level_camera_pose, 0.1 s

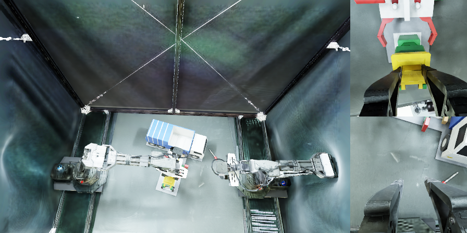R 259 1070 215, -49 87 6, 0 -7 100, 30. L 10 1115 202, -1 100 -1, 96 0 -28, 30. Camera 1257, 3 90 44, 100 -3 0
R565767304451587506500493600030 L503779301499600499596500472030

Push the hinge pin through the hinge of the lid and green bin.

R566770306452588502488491599029 L503779301499600499596500472000
